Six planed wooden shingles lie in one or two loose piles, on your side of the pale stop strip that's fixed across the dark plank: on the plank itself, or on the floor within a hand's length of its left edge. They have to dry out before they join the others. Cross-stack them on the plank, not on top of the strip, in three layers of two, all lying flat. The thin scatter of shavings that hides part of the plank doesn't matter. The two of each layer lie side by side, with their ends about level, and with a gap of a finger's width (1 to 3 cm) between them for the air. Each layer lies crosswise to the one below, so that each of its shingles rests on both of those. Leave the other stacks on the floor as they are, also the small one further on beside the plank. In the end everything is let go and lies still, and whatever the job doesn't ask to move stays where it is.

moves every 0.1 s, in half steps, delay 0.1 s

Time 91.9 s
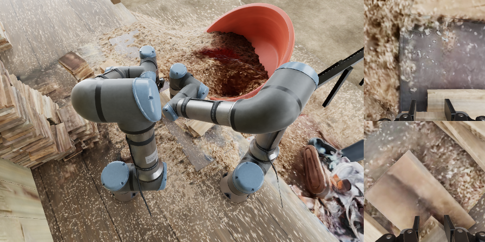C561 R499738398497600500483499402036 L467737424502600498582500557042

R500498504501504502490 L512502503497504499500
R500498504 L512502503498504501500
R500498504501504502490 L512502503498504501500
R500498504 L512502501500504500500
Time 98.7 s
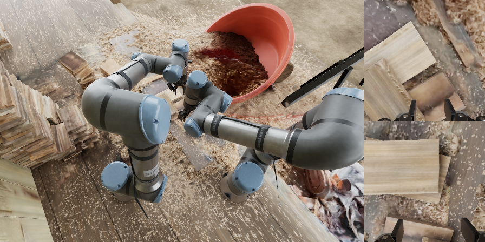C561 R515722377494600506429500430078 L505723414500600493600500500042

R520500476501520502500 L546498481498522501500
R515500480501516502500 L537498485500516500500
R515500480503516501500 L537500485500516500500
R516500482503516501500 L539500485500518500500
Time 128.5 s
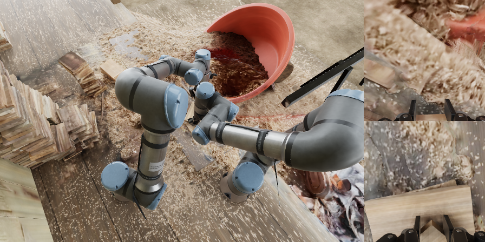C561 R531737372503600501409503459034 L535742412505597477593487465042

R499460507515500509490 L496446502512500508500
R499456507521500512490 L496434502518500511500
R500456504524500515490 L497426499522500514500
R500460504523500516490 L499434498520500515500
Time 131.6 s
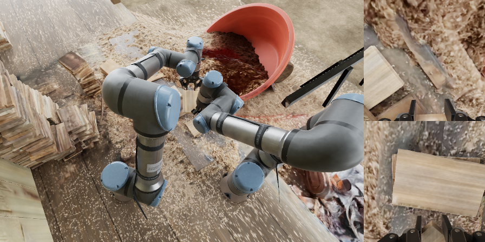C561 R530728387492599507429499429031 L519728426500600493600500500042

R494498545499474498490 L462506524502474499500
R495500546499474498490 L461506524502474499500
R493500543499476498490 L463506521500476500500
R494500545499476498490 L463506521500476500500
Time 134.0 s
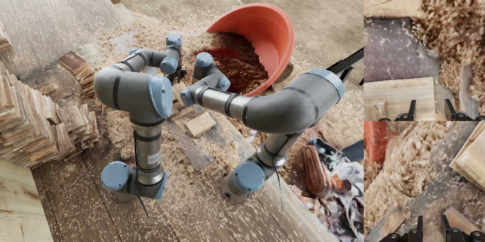C561 R526733411496600501474500403027 L497733440502600498587500550042

R495506513 L496514500497496499500
R494506511 L497514499
R496506511502496499490 L497514499497496499500
R496504511 L499514498
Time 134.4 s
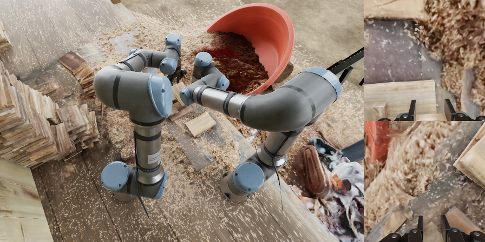C561 R526734412497600500476499403026 L496734440502600498586500551042

R494504511503496501475 L499514498
R494504511503496501475 L499514498
R494504511503496501476 L499514498497496499500
R494504511 L499512498
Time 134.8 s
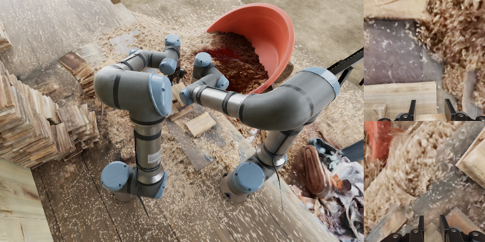C561 R526735412497600500477499403024 L495735440502600498585500552042

R496502511 L499512498
R495502509 L501512497
R495502509 L503512497
R494504507 L503512497
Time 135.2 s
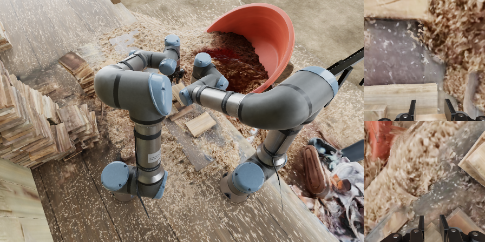C561 R526736413497600500478500402024 L495735441502600497584500554042

R496504506 L503512497
R496504506 L503512497
R496502506 L505512496
R496502506 L505510496
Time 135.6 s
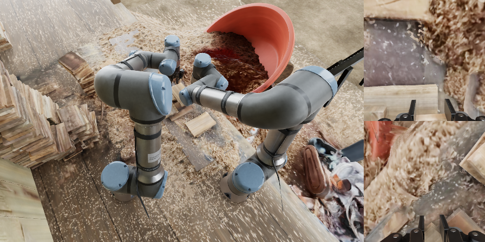C561 R526737413497600500478500402024 L495736441502600497584500554042

R496500506 L504508494
R496498506 L504508494
R496498506 L504506494
R496498506 L504506494
R496498506 L505506496
R495498504 L505506496
R496506502 L506514493
R497514499 L507522492499502498500
R496516500 L507526492
R496518500 L507526492
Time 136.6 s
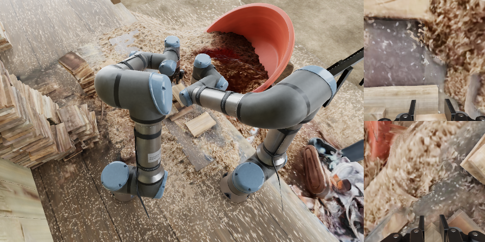C561 R526738413497600500478500402023 L495737441502600498584500554042

R496514502 L506524493
R497512503 L506520493
R495508504500502500518 L506516495
R495504504501502502518 L505512496
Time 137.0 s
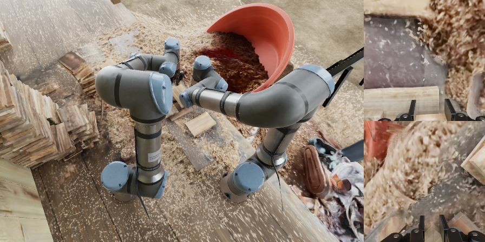C561 R526740412497600500478500402023 L495739440502600498585499553042

R495502504501502502518 L505510496
R495498504501502502518 L505508496
R495498504501500502516 L505506496
L501504497
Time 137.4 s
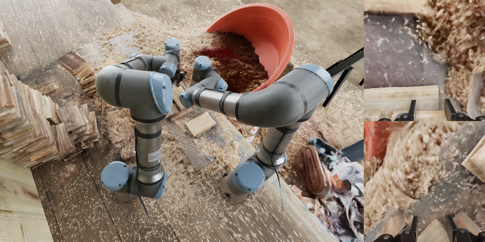C561 R525740413496600500477500403041 L496740440502600498585499553042

L501504497
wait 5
R500498500 L497498503
R500494500 L494494507
R502462499 L495462504
R504430498500498500500 L496430502500498500500
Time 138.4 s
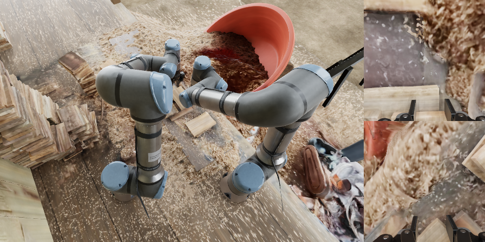C561 R525740413496600500478500403041 L496741440502600497585500553042

R510430493502494499500 L500428489501494502536
R515438489502490499500 L502432479503490501536
R518456485502488499500 L504450470503486501536
R520468482500486500500 L505462463503486501536
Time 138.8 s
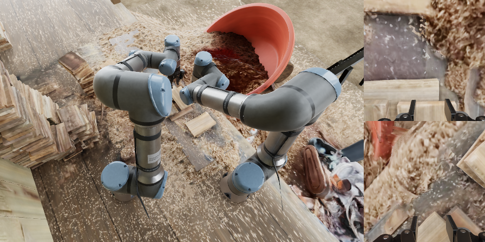C561 R526732412496600501480500402041 L496733438502600497583500555056

R520476482500486500500 L505472458500484500521
R522480481500484500500 L506476455500484500506
R521482479500484500500 L506476455500484500500
R520484482500486500500 L506480460500486500500
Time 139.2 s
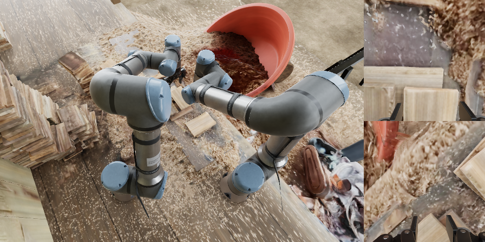C561 R529729410496600500486500401041 L496730433502600497580500560078

R520488480500486500500 L508482459502486499500
R520490480500486500500 L508484459502484499500
R521492479500484500500 L509486456502484499500
R521494479500484500500 L511488456503484501500
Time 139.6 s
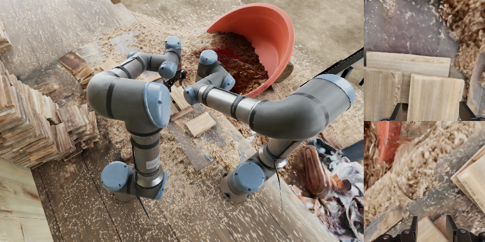C561 R531728408496600500492500400041 L497729427503600497576500565078

R521494478500484500500 L510488454503484501500
R521496478500484500500 L510490454503484501500
R521496478500484500500 L510490454503484501500
R521496478500484500500 L510490454500484500500
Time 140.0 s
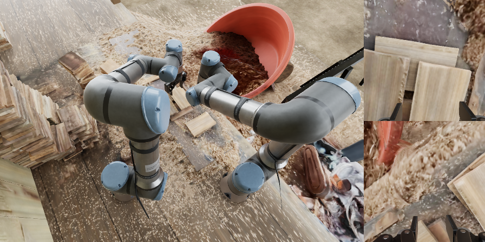C561 R533727406496600500499500400041 L499728422502600497572500570078

R521496478500484500500 L511490456500482500500
R521496478500484500500 L511490456500482500500
R521496478500484500500 L512490455502482499500
R521496478500484500500 L512492455502484499500
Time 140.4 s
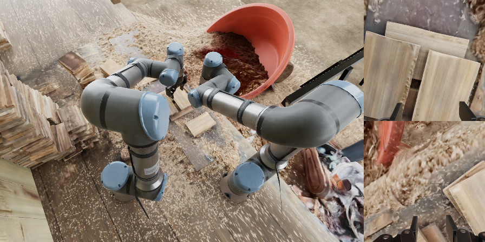C561 R536727403496600500506500400041 L500728416503600497566501575078

R519498478500484500500 L514492454502484499500
R519498478500484500500 L514492454502484499500
R519498478500484500500 L514492454502484499500
R519498478500484500500 L513492457503484501500
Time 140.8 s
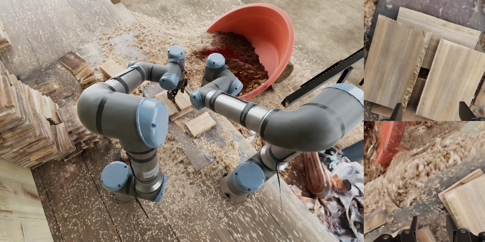C561 R537726401496600500512500401041 L501727411503600497562500579078

R518498477500484500500 L513494457503484501500
R518498477500484500500 L513494457503484501500
R518500477500484500500 L515494456502484499500
R518500477500484500500 L515494456500484500500
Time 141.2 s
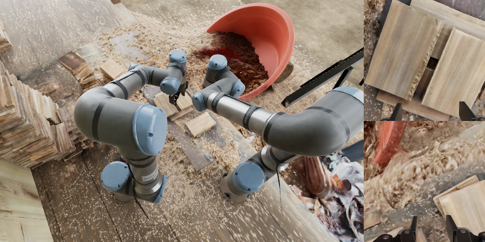C561 R540726399496600500519500402041 L503727405503600498556500583078

R518500477500484500500 L515494456500484500500
R518500477500484500500 L517494455500484500500
R518500477500484500500 L517494455502484499500
R518500477500484500500 L515494456502484499500
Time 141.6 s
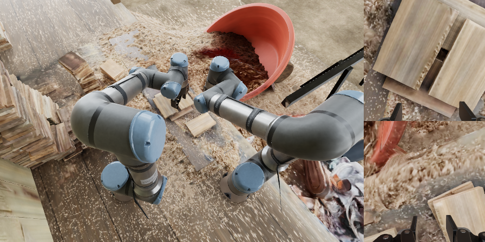C561 R542726396496600499526500403041 L505727399503600497550501586078

R518500477500484500500 L516494458502484499500
R518500477500486500500 L516494458502484499500
R518500477500486500500 L518496457502484499500
R518500477500486500500 L518496457503484501500
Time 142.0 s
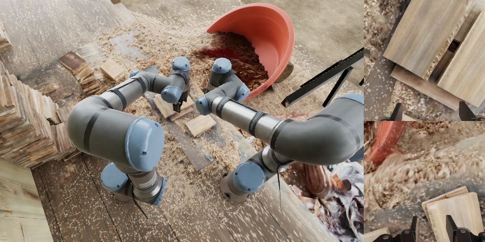C561 R544726394496600499532500405041 L507727393503600498545501589078

R516500477500484500500 L518496457503484501500
R516500477499484498500 L518496457503484501500
R516500477499484498500 L518494457502484499500
R516500477500484500500 L517494459500484500500
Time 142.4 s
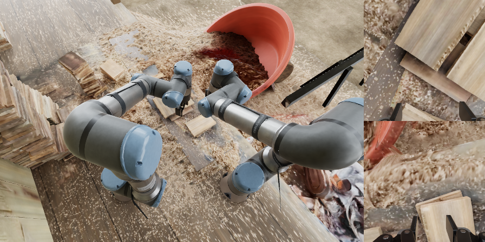C561 R546726391497600499538500408041 L509727388503600498539500592078

R513500481500488500500 L514494467500488500500
R512500483500488500500 L513496470500488500500
R512500483500490500500 L512496473500490500500
R510500484500490500500 L512496473502490499500
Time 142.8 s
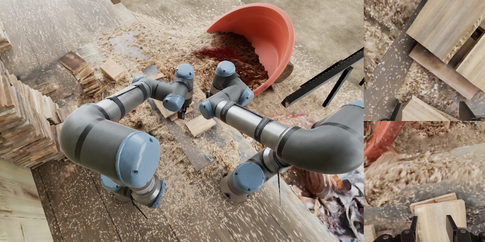C561 R547726389497600499543500410041 L511726384503600498534501594078

R510502484500492500500 L513496475502490499500
R509502487500492500500 L512496477502490499500
R509502487500492500500 L511496480502492499500
R508500488500492500500 L510496482502492499500
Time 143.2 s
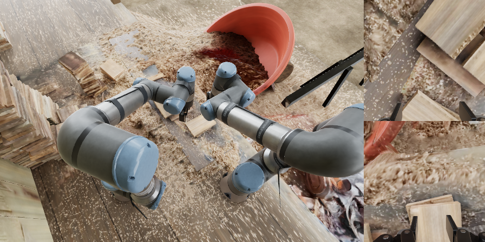C561 R548726388497600499546500411041 L512726380503600498530501595078

R508500488500494500500 L508496483502494499500
R507500490 L509496485502494499500
R507500490500494500500 L508496488
R505500491 L506496489502494499500
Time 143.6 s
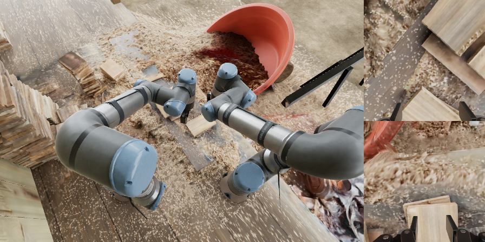C561 R549726386497600499549500413041 L513726378504600498528501596078

R505500491 L507496490
R506500493 L505496491
R506502493500496500500 L505496491
R504502494 L504496494500496500500
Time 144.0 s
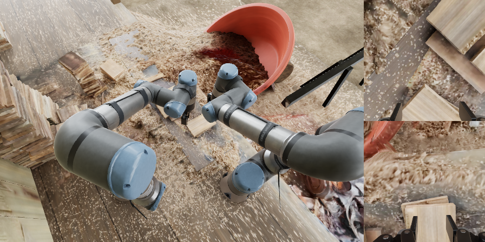C561 R549726386497600499550500413041 L514727377504600499526500597078

R504502494 L504496494
R504500494 L504496494
R504500494500496500500 L504496494502496499500
R504500494 L504494494
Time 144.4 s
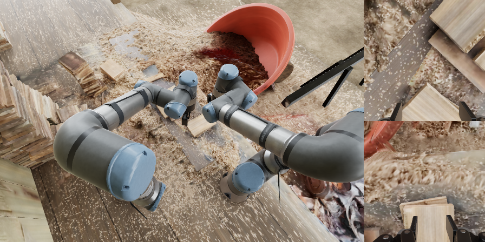C561 R550726385497600499551500414041 L514727376504600498525501597078

R504500494 L504496494
R504500494 L505496496503496501500
R504500494 L505496496
R504500494500498500500 L505496496
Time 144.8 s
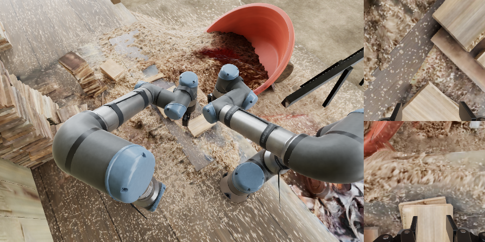C561 R550726385497600499552500415041 L515726375504600499524500597078

R504502494 L503496497
R502502495 L501496497
R503502497 L502496499
L500496500
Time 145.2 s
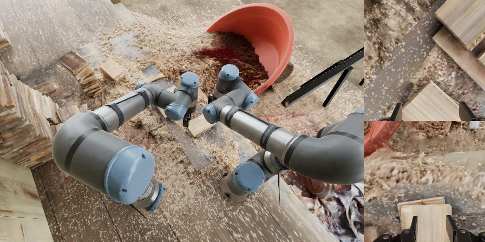C561 R550726384497600498553500415041 L515726374503600499523500597078

L500496500
L501496502
L499496503
L499496503
L499496503
R508504507 L498498505
R517508514 L499502507
R517508514 L500502509
R518518516 L500512509
R516524517 L500522509
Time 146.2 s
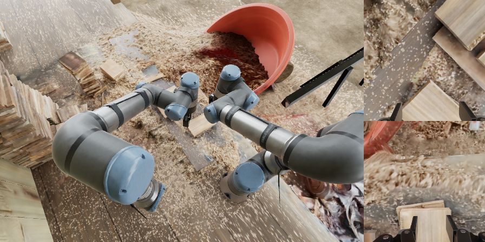C561 R552727385497600499553500415041 L515727374503600499523500597078

R514528516500498500500 L499528507
R512536512 L499534507
R508542507 L498540505
R506546504 L498544505
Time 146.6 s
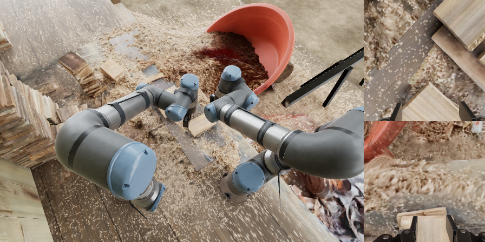C561 R554731387497600499553501415041 L515730375503600499523500597078

R503548503 L497546503
R503550503 L499548503
R503548503 L499548503
R501540502 L499538503
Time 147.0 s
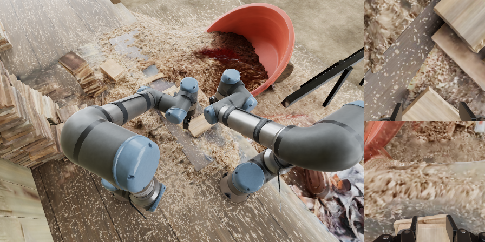C561 R554736388497600499554501416041 L515736375503600499523500597078

R501530502 L499528503
R500520500 L499518503
R500516500 L499514503
R500516500 L499514503
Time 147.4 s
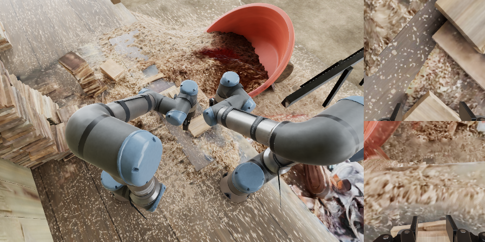C561 R555739388497600499554501416041 L515739375503600499523500597078

R497512497 L499510503500498500490
R493510494 L499508503500498500490
R491506495 L499504503500498500484
R490504493 L499502503500498500484
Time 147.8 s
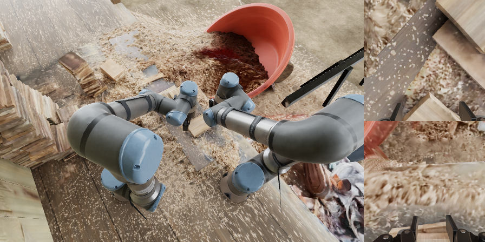C561 R554741387497600499554501416041 L515740375503600499523500597068

R492502497 L499500503500498500487
R495500498 L499500503500500500488
R496500500 L499500503500500500488
L499498503500500500488
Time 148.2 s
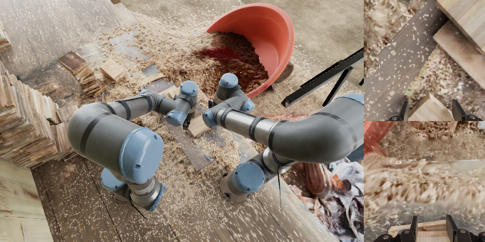C561 R553741387497600499554500416041 L515741375503600499522500598056

L501498502500500500488
L501498502500500500488
L501498502500500500487
L501498502502500499488
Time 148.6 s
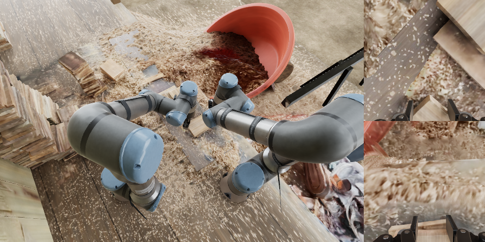C561 R553741387497600499554500416041 L515741375503600499522501597045

L501498502502500499487
L502496504502500499488
L502496504502500499461
L502496504502500499462
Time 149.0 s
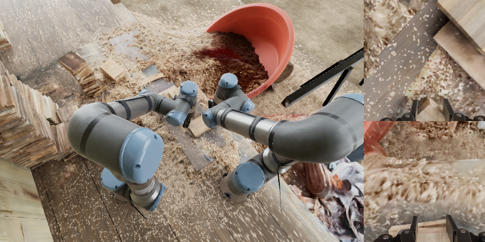C561 R553741387497600499553500416041 L515741375503600499522500597036

L503496503501500497465
L503496503501500497466
L503496503501500497466
L503496503
L503496503
L503496503
L502496504
R499496498 L502492504
R499492498 L502488504
R499474498 L503470503
R497458499 L503454503
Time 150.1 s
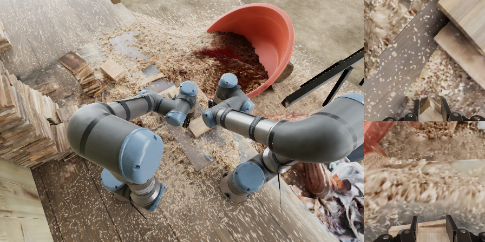C561 R554741387497600498553500415041 L515740375503600499522500597031

R498448501 L504446505502500499469
R498444501 L505442506502500499471
R498456501 L505454506502500499471
R498470501 L505466506502500499471
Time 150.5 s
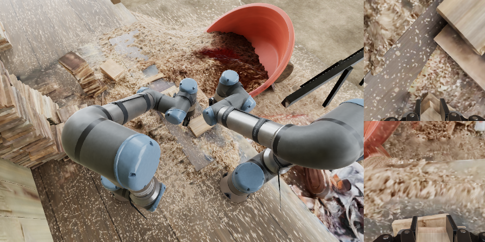C561 R554735387497600498553500415041 L515735375503600499522501597029

R497482499 L504478505
R497490499 L504486505
R497494499 L504490505
L504492505
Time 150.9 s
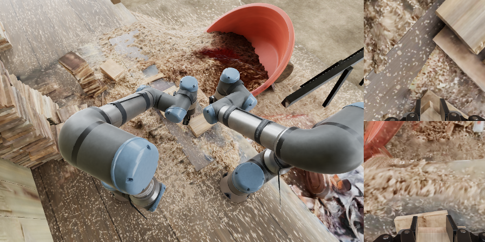C561 R554733387497600498553500415041 L515733375503600499522501597029

L504492505
L504492505
R488498508 L495494513
R479500516 L485494520
R471500522 L477494528
R464500527 L471494533
R460500529 L467494535
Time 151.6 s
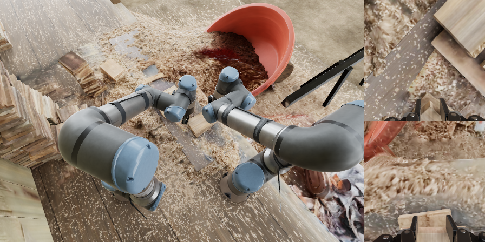C561 R551733389497600498553500415041 L512733377503600499522501597029

R459500532 L466494535
R459500532 L466494535
R462500528 L470494531
R462500528 L470494531
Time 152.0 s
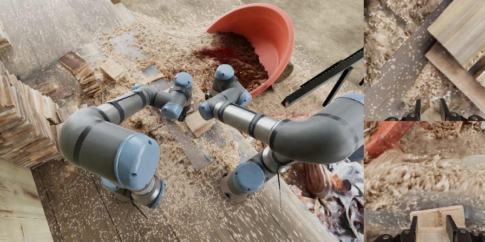C561 R547733392497600498553500415041 L508733380503600499522501597029

R462500528 L468494532
R460498529 L467494535
R459498530 L466494535
R459498532 L466496535502498499490
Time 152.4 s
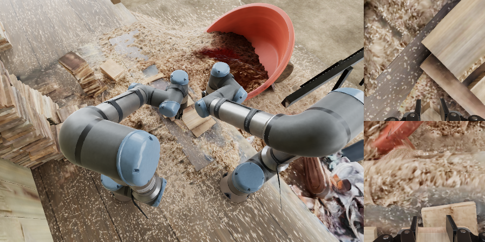C561 R543733396497600498553500415041 L504732383503600499522501597028

R458500532 L466496535
R458500532 L466496537
R458500532 L466496537
R457500531 L466496537
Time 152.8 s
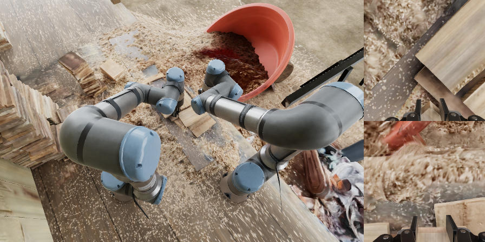C561 R538733399497600498553500415041 L499732387503600499522500598028

R457500531 L466498535
R457500531 L464498536
R457500531 L464498536
R457500531 L464498536
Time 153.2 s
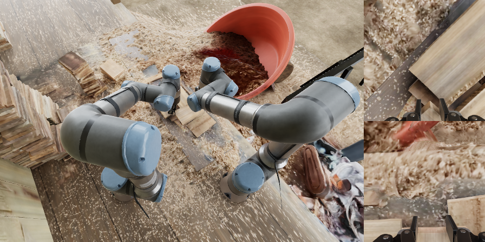C561 R534733403497600498553500415041 L495733391503600499522500598028

R459500530 L466498535
R460502529 L467498535
R464502527 L471498533
R469500523498498501500 L476498529
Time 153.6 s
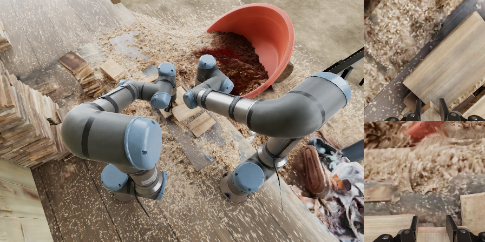C561 R529733407497600499553500415041 L490733394503600499522500598028

R470502520 L477498526
R473502519 L480498524
R474502516 L480498524
R476502515 L482498523
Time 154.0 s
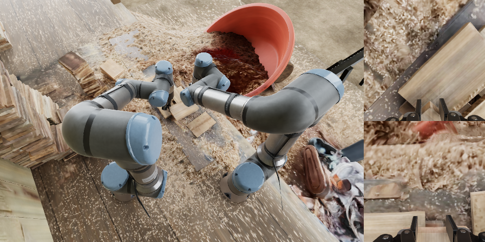C561 R526734409497600498554500416041 L488733397503600499522501598028

R478502514 L484498523
R479502512 L485498520
R481502511 L487498519
R483502510 L489498518
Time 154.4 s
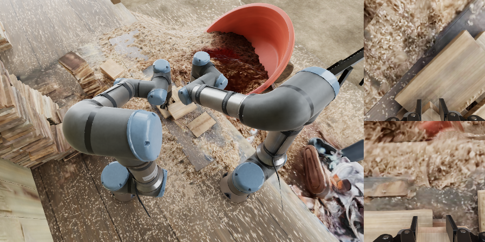C561 R524734411497600498554500416041 L485733399503600499522501598027

R483502510 L490498516
R484502509 L491498515
R485502507 L493498514
R487502506 L493498514
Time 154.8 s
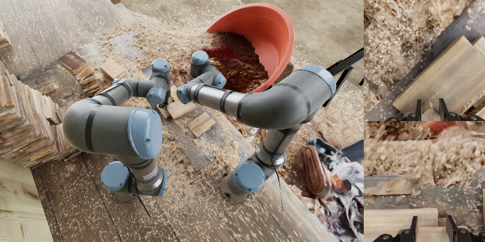C561 R522734413497600498554500416041 L483733400503600499522501598027

R487500506 L495498513
R489500505 L495498513
R489500505 L497498512
R489500505 L496498511
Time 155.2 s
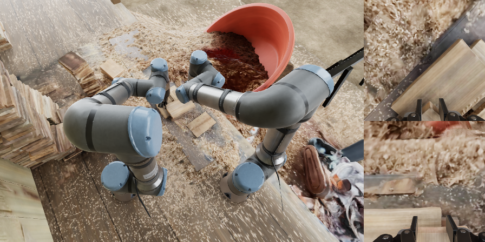C561 R521734413497600498554500416041 L482734401503600499522501598026

R488500503 L496498511
R488500503 L496498511
R488500503 L496498511
R490502502 L498498510
